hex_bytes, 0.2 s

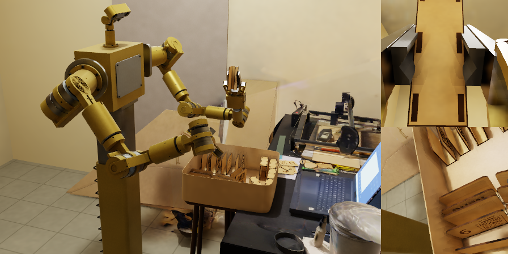R 64 670 1613, 10 54 83, 74 52 -43, 91. L 187 427 1829, -15 -80 -59, -97 0 25, 28. Camera 903, 0 34 94, 100 0 0

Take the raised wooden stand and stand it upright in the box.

A606EC8C794B9DF5FE000800800800800800800CD0
